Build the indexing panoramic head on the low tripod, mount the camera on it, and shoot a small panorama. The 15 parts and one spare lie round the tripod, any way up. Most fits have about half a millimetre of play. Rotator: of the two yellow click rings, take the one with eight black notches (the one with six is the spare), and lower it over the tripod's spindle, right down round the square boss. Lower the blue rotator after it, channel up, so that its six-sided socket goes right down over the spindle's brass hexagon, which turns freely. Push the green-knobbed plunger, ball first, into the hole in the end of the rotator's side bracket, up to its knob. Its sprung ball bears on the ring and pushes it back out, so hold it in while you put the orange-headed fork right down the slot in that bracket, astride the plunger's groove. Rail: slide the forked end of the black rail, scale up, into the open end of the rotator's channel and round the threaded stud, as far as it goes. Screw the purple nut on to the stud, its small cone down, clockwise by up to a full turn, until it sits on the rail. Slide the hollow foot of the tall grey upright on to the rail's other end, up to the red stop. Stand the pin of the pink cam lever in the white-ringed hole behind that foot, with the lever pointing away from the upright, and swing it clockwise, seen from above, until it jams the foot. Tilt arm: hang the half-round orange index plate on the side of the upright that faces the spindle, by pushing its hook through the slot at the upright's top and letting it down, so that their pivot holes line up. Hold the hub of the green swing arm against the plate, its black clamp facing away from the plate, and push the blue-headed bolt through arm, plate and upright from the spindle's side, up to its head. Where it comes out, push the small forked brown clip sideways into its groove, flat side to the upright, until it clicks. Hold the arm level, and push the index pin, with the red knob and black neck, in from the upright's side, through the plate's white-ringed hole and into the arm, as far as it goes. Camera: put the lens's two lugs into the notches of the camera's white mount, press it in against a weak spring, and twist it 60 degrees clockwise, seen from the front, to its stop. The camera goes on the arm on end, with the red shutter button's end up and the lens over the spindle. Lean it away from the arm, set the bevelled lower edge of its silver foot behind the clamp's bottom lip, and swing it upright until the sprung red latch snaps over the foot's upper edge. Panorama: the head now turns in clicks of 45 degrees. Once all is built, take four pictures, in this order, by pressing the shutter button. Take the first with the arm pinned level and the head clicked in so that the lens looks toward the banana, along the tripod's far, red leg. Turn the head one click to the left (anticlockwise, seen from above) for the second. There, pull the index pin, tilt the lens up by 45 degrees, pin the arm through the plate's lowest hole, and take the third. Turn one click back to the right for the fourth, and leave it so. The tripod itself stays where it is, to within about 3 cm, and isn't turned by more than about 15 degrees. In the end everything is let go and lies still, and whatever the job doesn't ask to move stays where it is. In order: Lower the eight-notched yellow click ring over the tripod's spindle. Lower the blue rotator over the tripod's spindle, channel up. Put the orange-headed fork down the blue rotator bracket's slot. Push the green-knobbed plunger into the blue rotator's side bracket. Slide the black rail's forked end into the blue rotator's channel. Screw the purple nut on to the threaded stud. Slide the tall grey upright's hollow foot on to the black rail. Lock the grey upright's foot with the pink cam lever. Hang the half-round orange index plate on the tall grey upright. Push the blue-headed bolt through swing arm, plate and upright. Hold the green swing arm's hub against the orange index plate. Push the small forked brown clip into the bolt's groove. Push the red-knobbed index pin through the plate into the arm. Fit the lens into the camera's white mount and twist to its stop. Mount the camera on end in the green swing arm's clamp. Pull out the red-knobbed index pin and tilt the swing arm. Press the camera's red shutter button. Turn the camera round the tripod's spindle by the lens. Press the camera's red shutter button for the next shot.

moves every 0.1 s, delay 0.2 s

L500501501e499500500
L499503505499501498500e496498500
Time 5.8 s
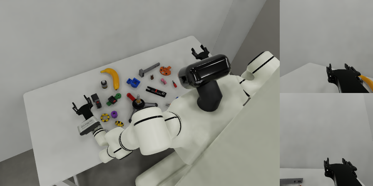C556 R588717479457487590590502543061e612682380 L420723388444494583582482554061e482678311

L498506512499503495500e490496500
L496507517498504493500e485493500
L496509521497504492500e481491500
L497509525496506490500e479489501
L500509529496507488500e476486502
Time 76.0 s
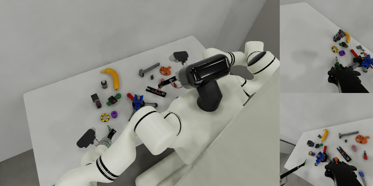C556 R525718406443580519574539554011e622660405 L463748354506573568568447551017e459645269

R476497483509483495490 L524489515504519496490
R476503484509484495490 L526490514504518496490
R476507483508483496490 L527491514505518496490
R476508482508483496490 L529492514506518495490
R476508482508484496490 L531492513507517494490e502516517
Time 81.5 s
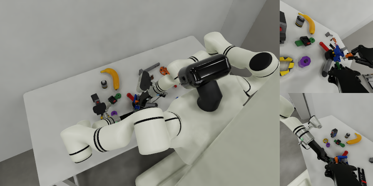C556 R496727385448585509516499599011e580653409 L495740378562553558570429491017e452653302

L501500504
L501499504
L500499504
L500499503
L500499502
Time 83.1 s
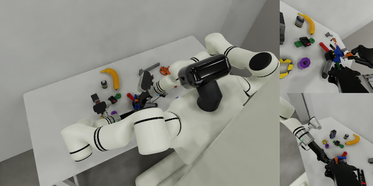C556 R495727386445583511518499598011e582654409 L495740380562553557570429491017e452653303

R500504498
R500504499
R500504499
R500504499
R500504499
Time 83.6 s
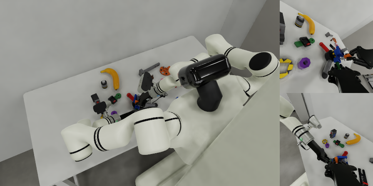C556 R496729386445583510518499598011e583655409 L495740380562553557570429491017e452653303

R500502499
hold
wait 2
R499501498
R499502499
R500502500
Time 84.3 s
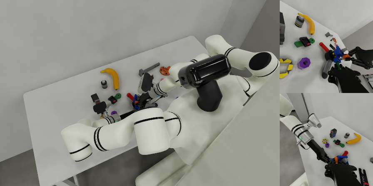C556 R496730386445583510518499598011e583656408 L495740380562553557570429491017e452653303

R500502500
R500502500
R500503500
R500503500
R500504500
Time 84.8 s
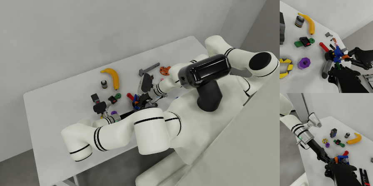C556 R495731386445583510518500598011e583656408 L495740380562553557570429491017e452653303

R500504500
R500504500
R500504500
R500504500
R500504500
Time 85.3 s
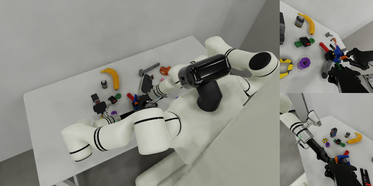C556 R495733386445583510518500598011e583657408 L495740380562553557570429491017e452653303

R500503500
R500503500
R500503500
R500504500
R500504500
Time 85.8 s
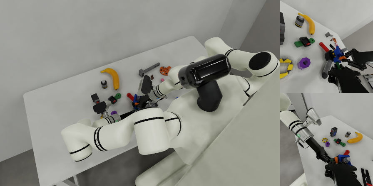C556 R495734386445583510518500598011e583658407 L495740380562553557570429491017e452653303

R500503500
R500503500
R500500500
hold
R501499500
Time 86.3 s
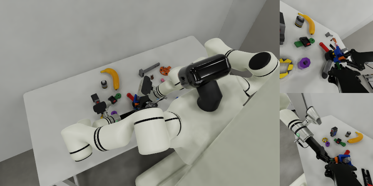C556 R495735386445583510518500598011e583659407 L495740380562553557570429491017e452653303

hold
R501501500
R500502500500500501490
R500502500
R500500500
hold
R501499500
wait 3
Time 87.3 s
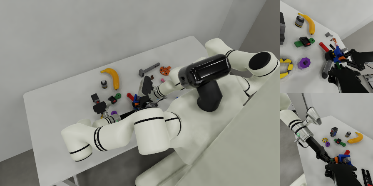C556 R495735386444582510517500598011e584659407 L495740380562553557570429491017e452653303

R500498500
R500497501499500501490
R500498501
hold
hold
hold
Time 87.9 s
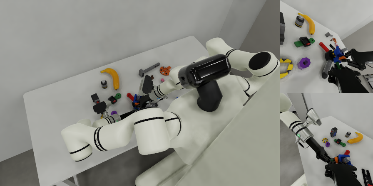C556 R496734386444582509517501598011e585659407 L495740380562553557570429491017e452653303

R500501500
hold
R499502500
R500503500
R500503500
R500503500
R500503500
R500500500
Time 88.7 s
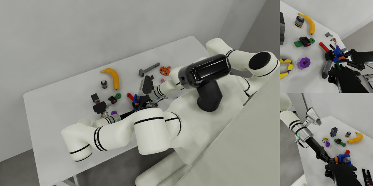C556 R495735386443582509517501598011e585659407 L495740380562553557570429491017e452653303

hold
R501500500
R501500500
R500499499
R501498499501500499490
R500498499
R500500500
R500500500
hold
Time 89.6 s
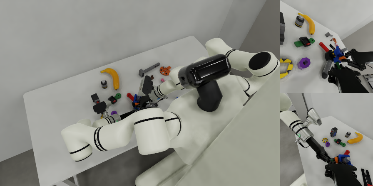C556 R496734386444582510517500599011e584659407 L495740380562553557570429491017e452653303

hold
R500499501
R501498501
hold
hold
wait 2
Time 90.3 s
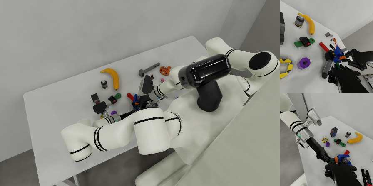C556 R496734386444582510517500599011e584659407 L495740380562553557570429491017e452653303

R501501501
R500502501
R500502500
R501503500
R501504500
R500504500
R500504500
R501505500
R501505500
R500505500
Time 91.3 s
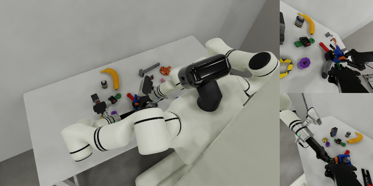C556 R496735386444582510517500599011e584659407 L495740380562553557570429491017e452653303

R500500500
hold
hold
hold
R500502500
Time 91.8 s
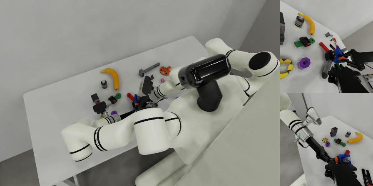C556 R496735386444582510517500598011e584659407 L495740380562553557570429491017e452653303

R500503500
R500505500
R500500500
hold
hold
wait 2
